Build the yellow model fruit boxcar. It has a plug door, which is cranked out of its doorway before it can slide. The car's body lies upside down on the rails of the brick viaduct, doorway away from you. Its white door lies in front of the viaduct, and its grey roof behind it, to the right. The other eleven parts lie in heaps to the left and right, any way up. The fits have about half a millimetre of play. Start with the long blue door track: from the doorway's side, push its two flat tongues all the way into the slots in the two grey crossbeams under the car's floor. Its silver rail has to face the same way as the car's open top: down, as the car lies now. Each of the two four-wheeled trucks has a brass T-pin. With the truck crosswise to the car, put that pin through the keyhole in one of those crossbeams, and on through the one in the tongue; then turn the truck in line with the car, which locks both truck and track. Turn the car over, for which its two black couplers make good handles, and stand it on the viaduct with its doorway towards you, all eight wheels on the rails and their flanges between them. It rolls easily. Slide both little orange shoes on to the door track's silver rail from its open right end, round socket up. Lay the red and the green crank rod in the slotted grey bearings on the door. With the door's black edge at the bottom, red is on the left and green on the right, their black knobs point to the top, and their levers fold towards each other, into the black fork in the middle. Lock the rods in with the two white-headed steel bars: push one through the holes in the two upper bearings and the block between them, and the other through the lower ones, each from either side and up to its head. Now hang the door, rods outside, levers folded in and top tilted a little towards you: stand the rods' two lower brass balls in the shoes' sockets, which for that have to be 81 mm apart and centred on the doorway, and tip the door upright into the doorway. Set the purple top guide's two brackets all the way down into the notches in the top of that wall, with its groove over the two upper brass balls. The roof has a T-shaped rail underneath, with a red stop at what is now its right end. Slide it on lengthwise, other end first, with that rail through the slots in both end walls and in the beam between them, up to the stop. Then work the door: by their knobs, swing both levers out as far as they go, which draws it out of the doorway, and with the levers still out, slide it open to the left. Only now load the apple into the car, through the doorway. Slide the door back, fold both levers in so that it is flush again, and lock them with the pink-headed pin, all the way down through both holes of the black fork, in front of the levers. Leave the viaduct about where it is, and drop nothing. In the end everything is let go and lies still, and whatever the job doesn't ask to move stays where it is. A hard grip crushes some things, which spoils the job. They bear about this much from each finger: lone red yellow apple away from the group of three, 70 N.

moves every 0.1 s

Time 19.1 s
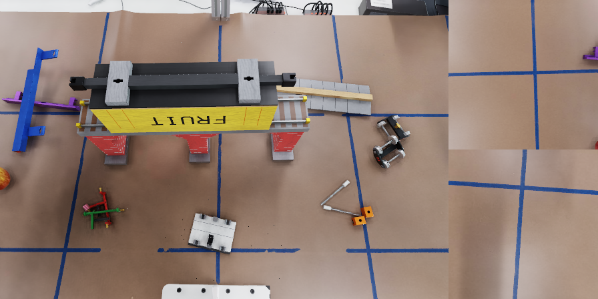C570 R703653313503600498600497506088 L288636329502600505600498496088

L508505505500500499460
L515510509500500498460
L535522520501500496460
L552533530502500494490
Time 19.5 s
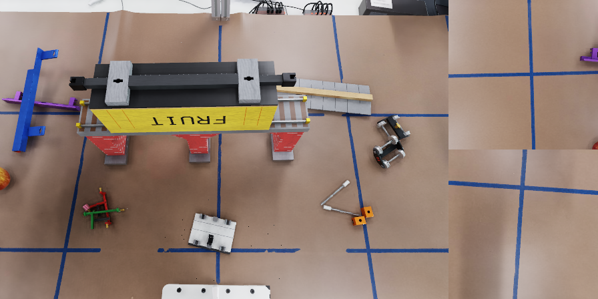C570 R703653313503600498600497506088 L291638331503600505600497496064

L569543539502500493474
L580550544502500492490
L586555547502500491500
L590557548502500490500
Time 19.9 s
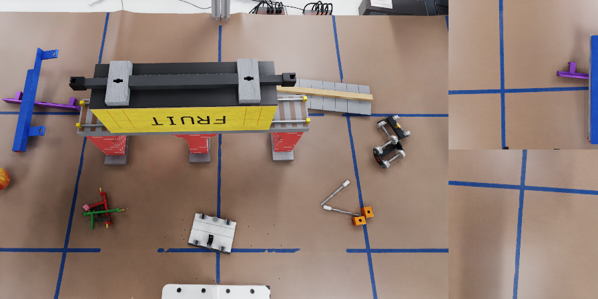C570 R703653313503600498600497506088 L309650341510599507600491496046

L592558549502500490500
L593558549502500490500
L591557548502500490500
L590556546502500490500
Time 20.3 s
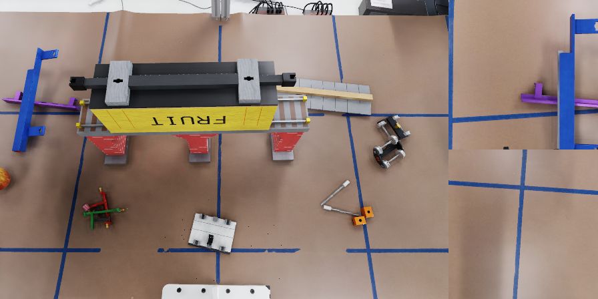C570 R703653313503600498600497506088 L330663353518598509598483496046

L576547538501500491500
L563538531501500493500
L542525520501500495500
L526515512500500497500
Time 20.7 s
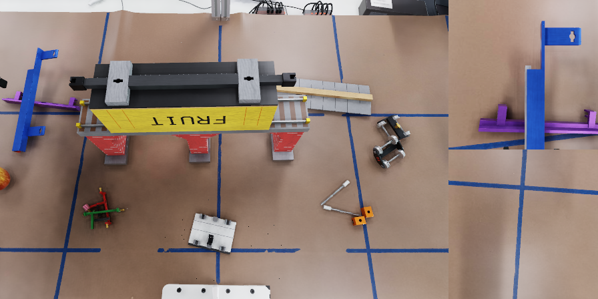C570 R703653313503600498600497506088 L346673361524597510597477496046

L514508507
L507504504
L504502502
L503501501
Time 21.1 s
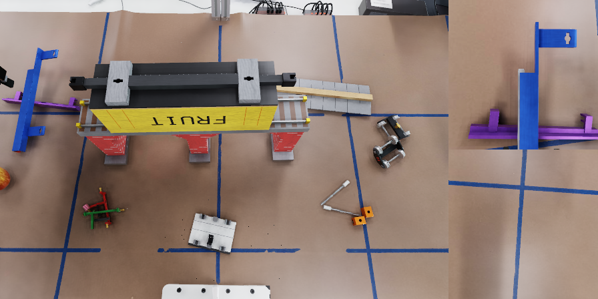C570 R703653313503600498600497506088 L348675362524596510597476496046

L502501500
hold
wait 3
L500503503
L501506507
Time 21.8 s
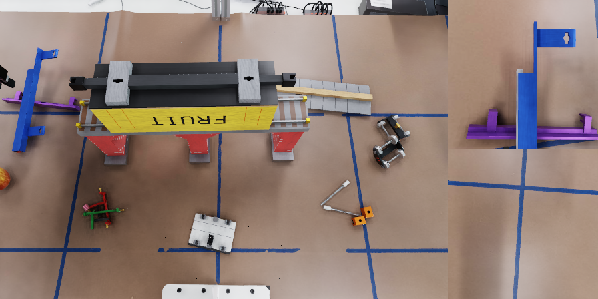C570 R703653313503600498600497506088 L349675362525596510597476496046

L502515516
L504522523501500500500
L505530526
L507535526
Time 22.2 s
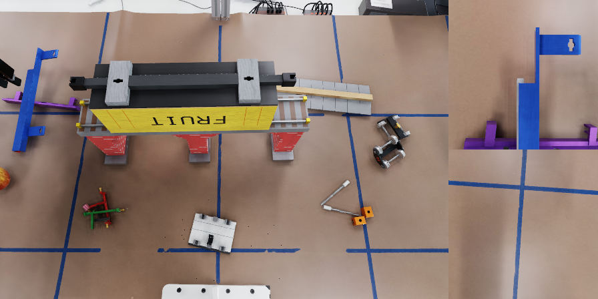C570 R703653313503600498600497506088 L350680367525596510597475496046

L508536521
L508536515
L507532510
L506527506
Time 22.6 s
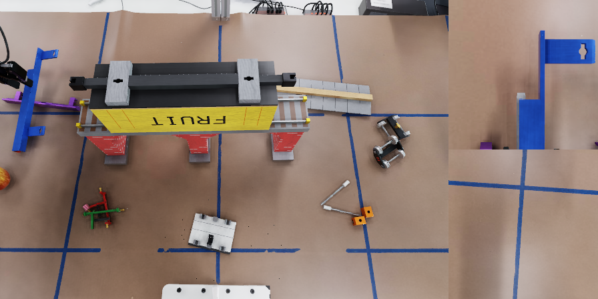C570 R703653313503600498600497506088 L352688371525596510597475496046

L505520504
L504515503
L502509502
L501506501
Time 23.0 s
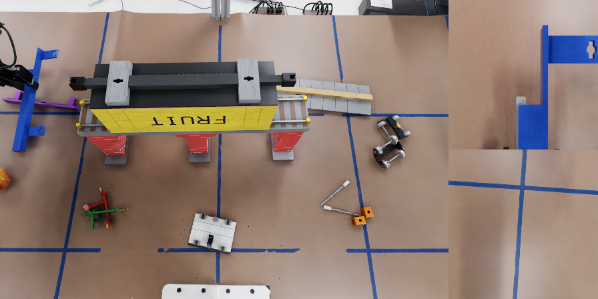C570 R703653313503600498600497506088 L353692372525596510597475496046

L500503501
hold
hold
hold
hold
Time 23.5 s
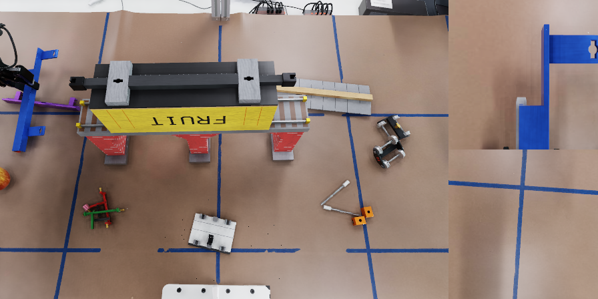C570 R703653313503600498600497506088 L353693372525596510597476496046

L500500500500500500460
L500500500500500500460
L500500500500500500460
hold
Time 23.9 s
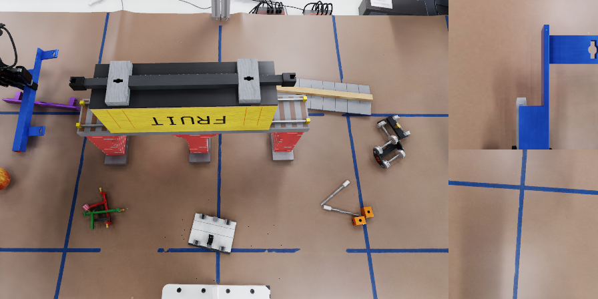C570 R703653313503600498600497506088 L353693372525596510597476496031

L500500500500500500470
L500500500500500500470
R490501498500494497460 L500495500500500500470
R480501497499489494460 L500491500
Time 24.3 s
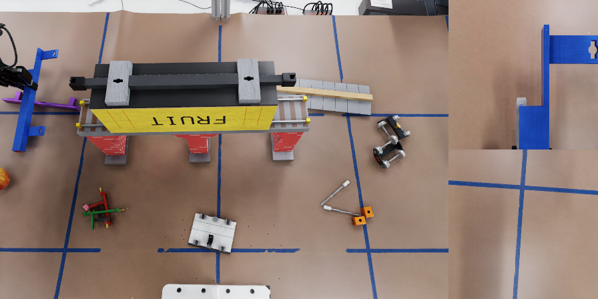C570 R702653313503600498600497507088 L353693372525596510597476496031

R454500493500476487460 L501480500
R432498490500465482490 L502469501
R411494488502457480460 L514456503503504503490
R397489487504453481460 L527446506506509506490
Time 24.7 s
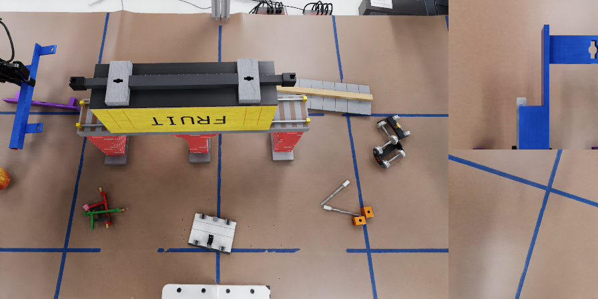C570 R688653311517599500593484532049 L355687372524596511597476495031

R388485486506453485460 L547434505509516510490
R383483486508455489460 L562426504512522514490
R380482485508458495460 L573419496513529517490
R379482484508462500471 L579416488513535520490
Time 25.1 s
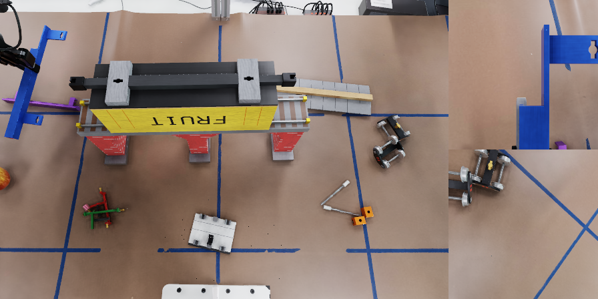C570 R661650308525596514573472563012 L368670374516597516596488477031

R378483482508466506485 L583416480512542521490
R378485480507469510492 L585417474511548523490
R378487477506472514500 L592425475507553523490
R378489476505475516500 L599432479504557522490
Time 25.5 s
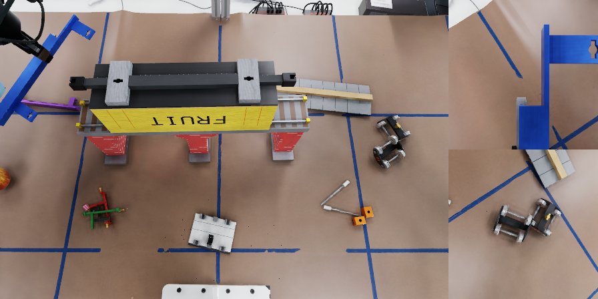C570 R632646304513596525555472579001 L389650369506598521581508442031

R378490474504478519500 L606445487500556519490
R378492473503480521500 L611455494497553516490
R378493473502482524500 L615463501494546513490
R378494473501484525500 L618468506493541510490
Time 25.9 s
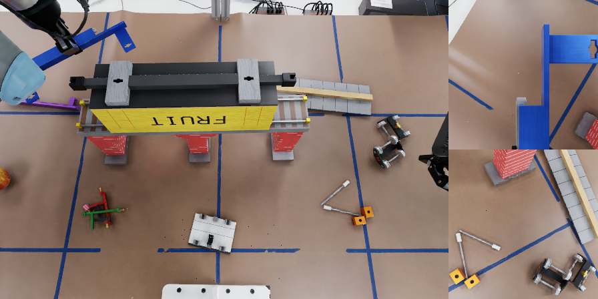C570 R602645298492596528545478587001 L416639367500598518546516413031

R377496475501487526500 L620470507491534507490
R377497478500489527500 L620470507491529505490
R377499484501492527500 L621467503490524503490
R377499489501495527500 L620464500490521502490
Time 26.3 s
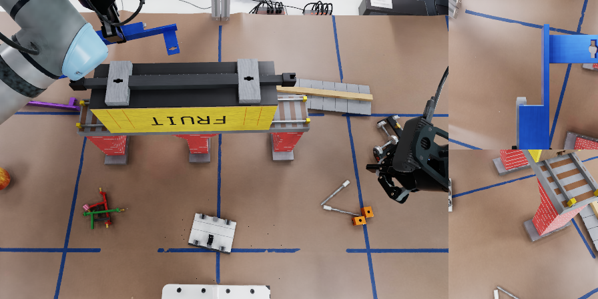C570 R573644293469591527540487591001 L444632369499599511522511403031

R377499497503498527500 L618460495490518501490
R377498504504501526500 L616457491491517500490
R377496513506505526500 L600463485492514500490
R378493520508508525500 L585470481493511499490
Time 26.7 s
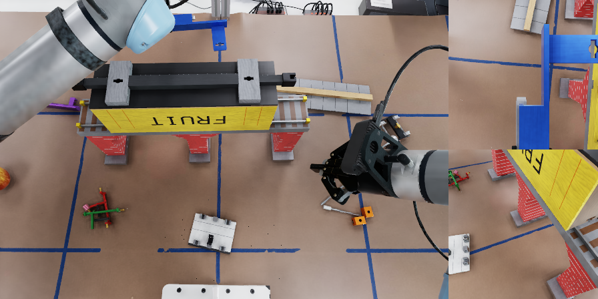C570 R543644294450581530542492590001 L471623368499600504508504400031

R380488527510512524500 L559482481495507499490
R382484532511515524500 L537493482497504500490
R384477536512518523500 L521498487498502500490
R386471538512520523500 L510500492
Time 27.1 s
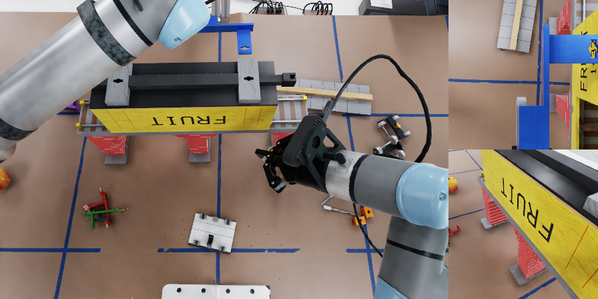C570 R518641301440569541552494585001 L482620364500600500503500400031

R391463537513522523500 L505500496
R396456535513523523500 L502500498
R414458528511521520500
R431462521508518517500
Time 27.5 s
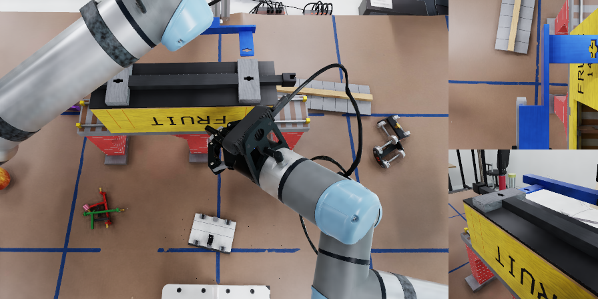C570 R490632311438550561569497572001 L483620363500600500503500400031

R454473513505512512500
R472483507503508507500
R485490503502504504500
R493495501
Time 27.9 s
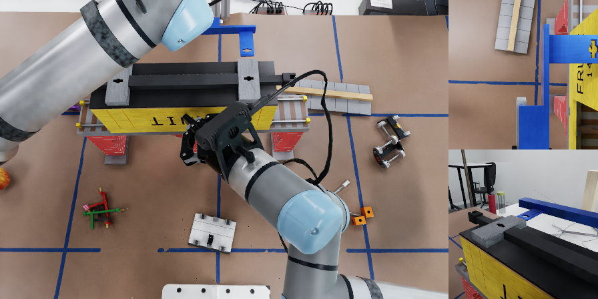C570 R482627313440543568575500566001 L483620363500600500503500400031

R496498500
R498499500
hold
hold
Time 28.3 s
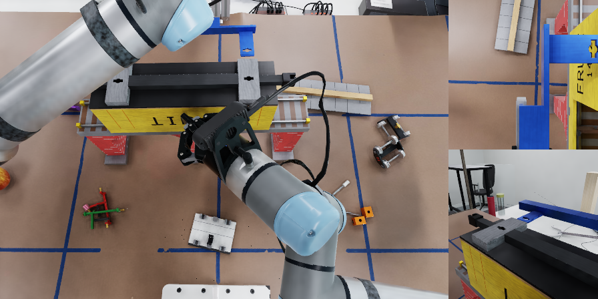C570 R481626313440542568575500566001 L483620363500600500503500400031

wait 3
R501500502 L500501499
R501501505
R502501507 L500501498500501500490
R502500510
R502500509
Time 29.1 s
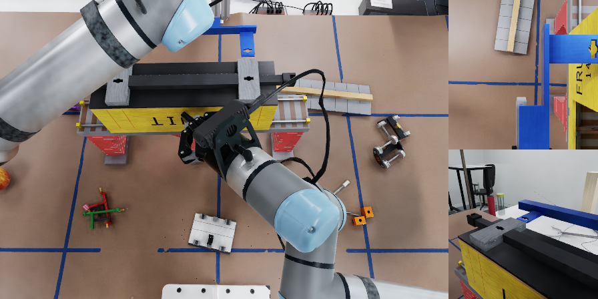C570 R481626314440542568575500566001 L484620362500600500503500400031

R501500508 L499502499
R501499506 L498502500
R500499504 L498502500
R500499503
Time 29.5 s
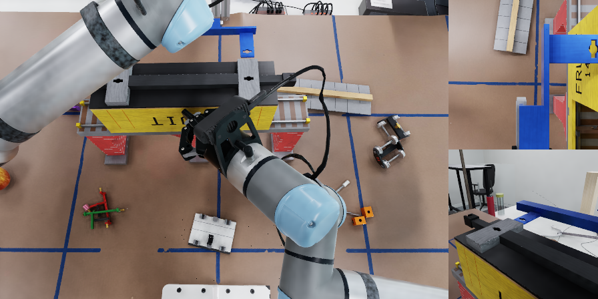C570 R481627316440542568575500566001 L484620362500600500502500400031

hold
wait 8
L500499500500499501490
L500500498
L500500497
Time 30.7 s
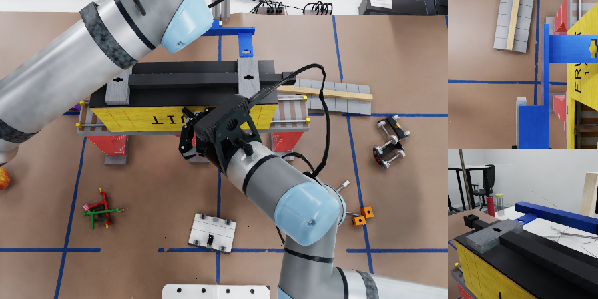C570 R481626316440542568575500566001 L483620362499600500503500400031

L501499495
L502499494
L502499492
L501499490
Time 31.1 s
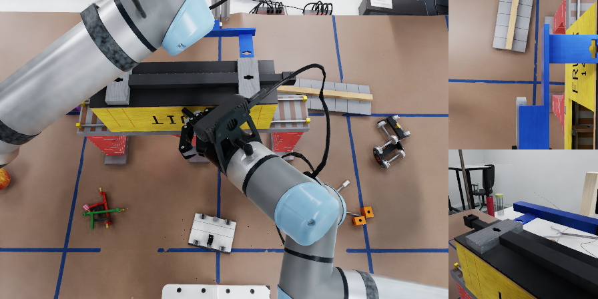C570 R482626316440542568575500566000 L483620361499600500503500400031

L501500487
L501501485
L500501488
L500501488
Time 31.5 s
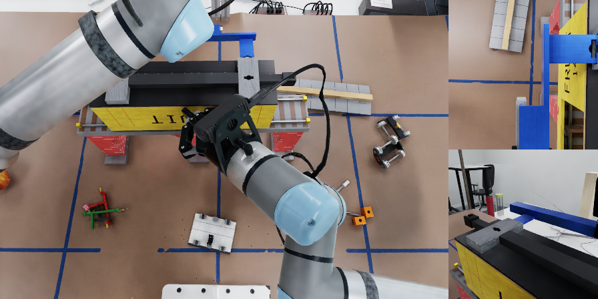C570 R482626316440542568575500566001 L483620358499600500503500400031

L500501487
L500501489
L500501488
L500501487
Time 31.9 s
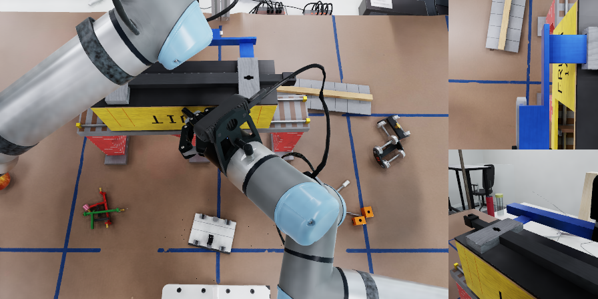C570 R482626316440542568575500566001 L483620355499600500503500400031

L500501490
L500501488
L500501487
L501501489
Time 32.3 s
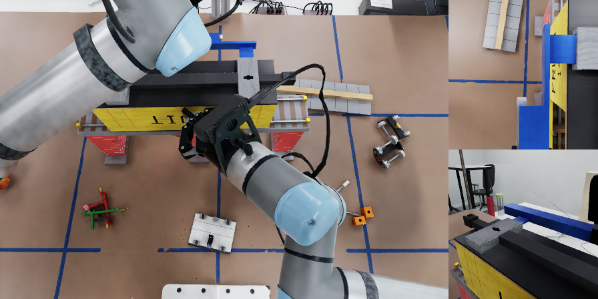C570 R481626316440542568575500566001 L483620353499600500503500400031

L501501488
L501501487
L501501489
L500500489
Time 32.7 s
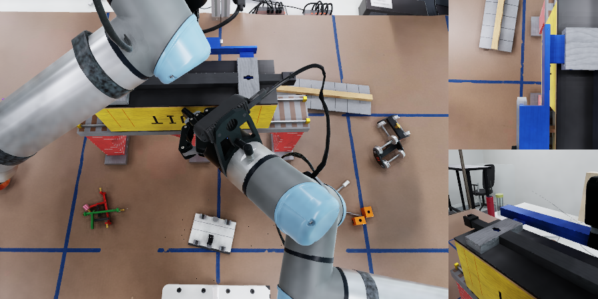C570 R481626316440542568575500566001 L484620350499600500503500400031

L500500488
L500500489
L500500490
L500500492
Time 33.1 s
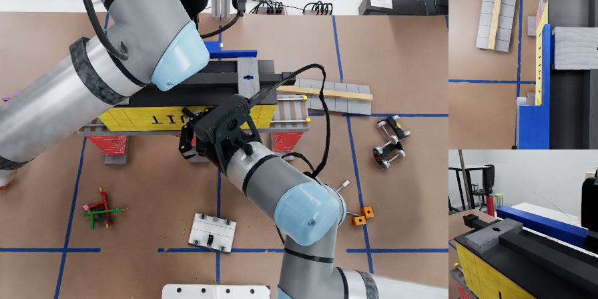C570 R482626316440542568575500566001 L484620347499600500503500400031

L500501493
L500501495
L500501497
hold
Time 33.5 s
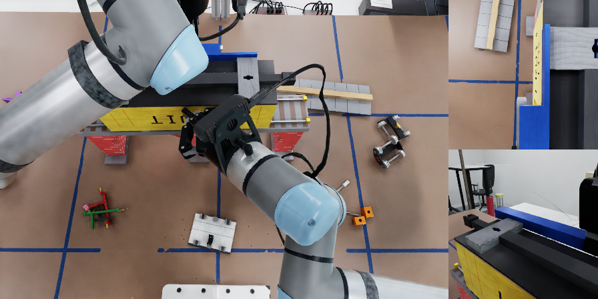C570 R482626316440542568575500566001 L484620346499600500503500400031

hold
hold
hold
L500501499500500500514
L500501499500500500505
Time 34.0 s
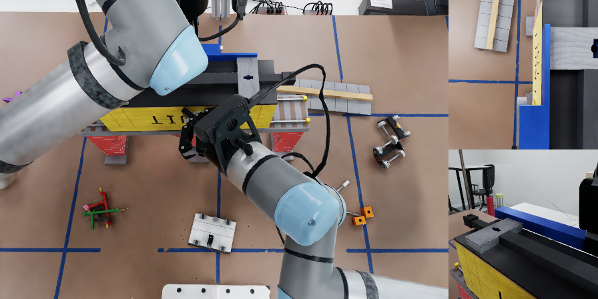C570 R481626316440542568575500566001 L484620346499600500503500400031

L500501499500500500505
L500501500500500500505
R503498497 L500498500
R506497494 L500494500
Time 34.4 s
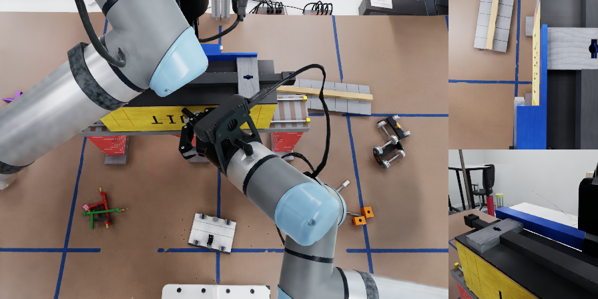C570 R482626316440542568575500566001 L484620346499600500503500400036

R516496487499500499500 L500485500
R526495481 L500476501
R547505478497499497500 L501471501
R565514476496498496500 L501470502
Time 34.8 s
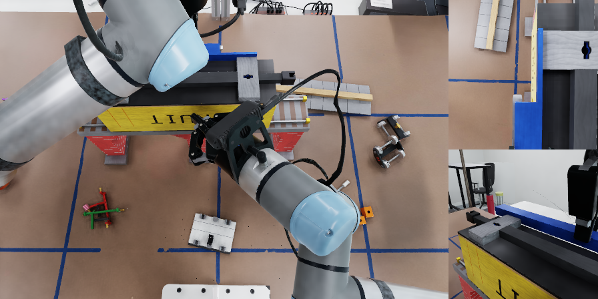C570 R488626312440544568575500566001 L484616345499600500503500400036

R584523475494497494500 L501477502
R597529475492496492500 L501484502
R606530475491496491540 L501489502
R612530476490496490540 L501493502
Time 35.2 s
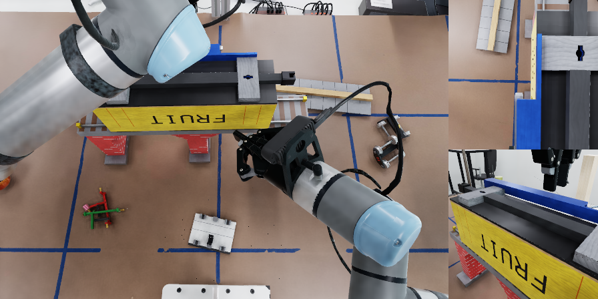C570 R510633306441551563573499569001 L484612346499600500503500400036

R615530478490497489540 L501495501
R617530479489498488540 L500498501
R616533484489499487540
R616536488489501486540
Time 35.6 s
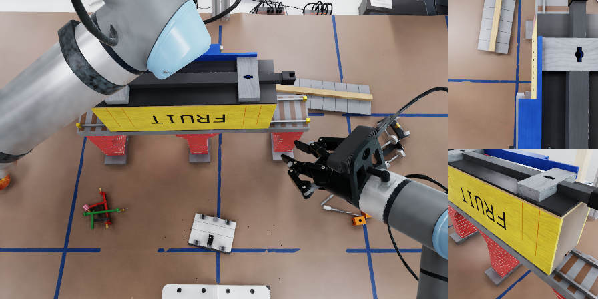C570 R538641301446562557571498570040 L484611346499600500503500400036

R614541494489502486540
R613546498489504486540
R611551504489506486540
R611556508489507486529
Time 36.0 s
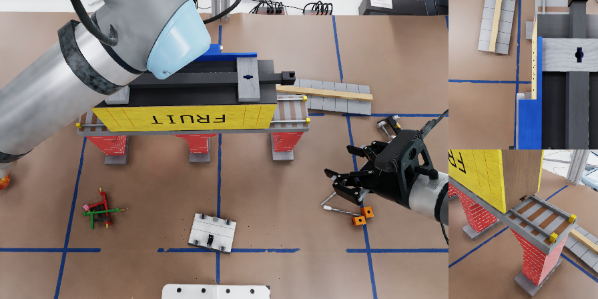C570 R565652300455573552573496569076 L484611346499600500503500400036

R610559512490509486515
R609561515490509486508
R609561516491510487500
R609560517491511488500
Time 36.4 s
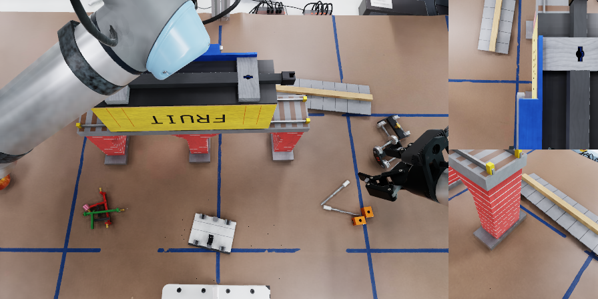C570 R591666304468582548577493564088 L484611346499600500503500400036

R608558515491512489500
R607555514491512490500
R591545511493511491500
R576536508494509493500
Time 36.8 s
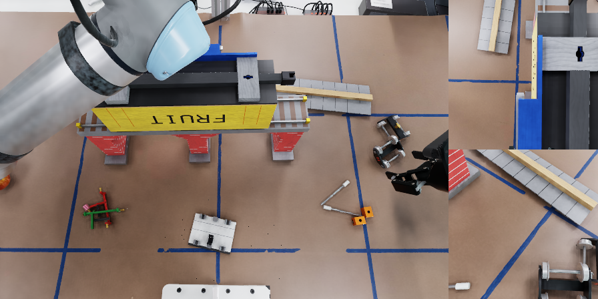C570 R613678307479587545581490557088 L484611346499600500503500400036

R551524505496506495500
R532514502498504497500
R517508501
R509504500
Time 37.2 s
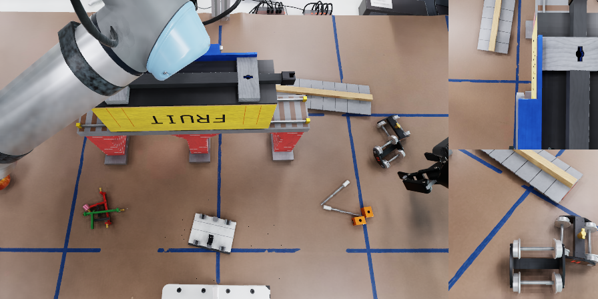C570 R625684308484589543584489554088 L484612346499600500503500400036

R505502500
R503501501
hold
hold
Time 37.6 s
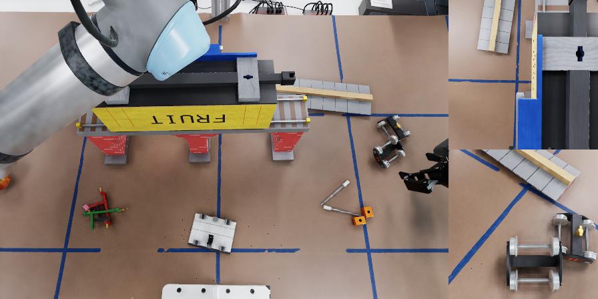C570 R626684308485589543584488553088 L484612346499600500503500400036

hold
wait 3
R497501503
R494503507
R489507517
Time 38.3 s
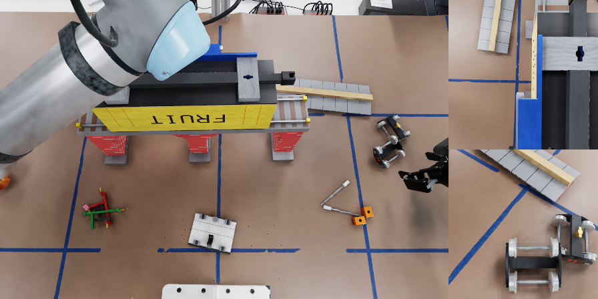C570 R626684309485589543584488553088 L484612346499600500503500400036

R485512526
R483517531
R482522534
R485526530
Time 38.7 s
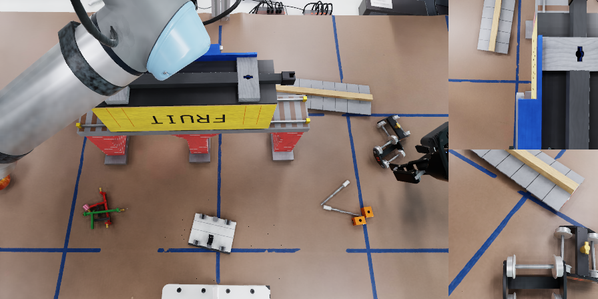C570 R622688316485589543584488553088 L484611346499600500503500400036

R488528526
R491526520
R494524515
R495518510
